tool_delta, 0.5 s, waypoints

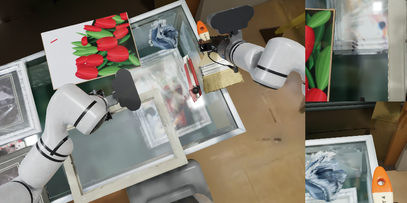R 170 680 330, -17 82 55, 95 0 30, 30. L -147 720 134, -9 97 22, 34 24 -91, 62. Camera 755, 0 98 20, 100 0 0

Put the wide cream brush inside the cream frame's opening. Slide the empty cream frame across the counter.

R515496472500501500470 L502468508501500499499
